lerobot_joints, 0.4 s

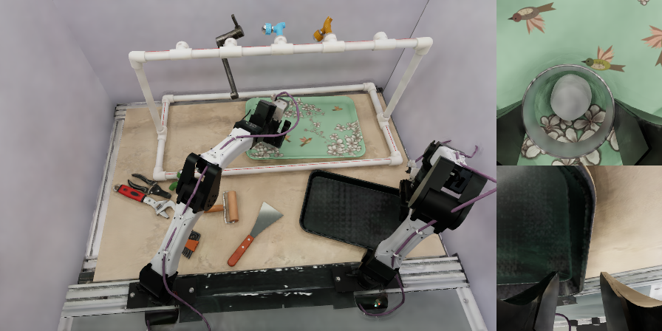R joints -39 105 67 -63 6 -18, 166 -478 45, -23 3 -97, -34 -94 5, 40. L joints -36 146 127 -22 0 1, 526 -75 51, 60 -43 -67, -59 -81 -1, 80. Camera -155 42 971, 51 -2 -86, -7 -100 -2
{"right_j1.pos": -38.6, "right_j2.pos": 105.0, "right_j3.pos": 67.3, "right_j4.pos": -63.5, "right_j5.pos": 6.5, "right_j6.pos": -18.2, "right_grip.pos": 45, "left_j1.pos": -36.0, "left_j2.pos": 146.3, "left_j3.pos": 126.7, "left_j4.pos": -22.4, "left_j5.pos": -0.1, "left_j6.pos": 0.6, "left_grip.pos": 89}

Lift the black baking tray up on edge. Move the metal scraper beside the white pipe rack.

{"right_j1.pos": -39.1, "right_j2.pos": 106.0, "right_j3.pos": 64.8, "right_j4.pos": -60.0, "right_j5.pos": 7.2, "right_j6.pos": -18.6, "right_grip.pos": 26, "left_j1.pos": -36.1, "left_j2.pos": 147.9, "left_j3.pos": 125.3, "left_j4.pos": -18.5, "left_j5.pos": -0.1, "left_j6.pos": 0.5, "left_grip.pos": 82}
